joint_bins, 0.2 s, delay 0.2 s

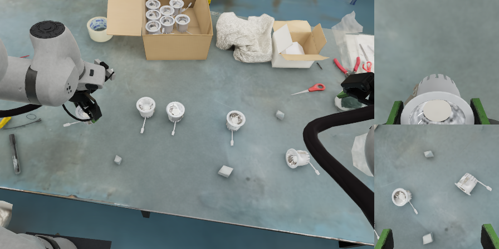R joints -3 -64 -6 -161 -4 126 35, 344 -362 392, 47 -2 -88, -56 -78 -28, 86. L joints -17 0 18 -151 1 152 36, 434 308 95, 1 1 -100, -58 -82 -2, 66. Camera 4 0 848, 49 -1 -87, 9 -99 7

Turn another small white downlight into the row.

128 128 128 128 128 128 128 255 125 133 127 135 124 126 101 78
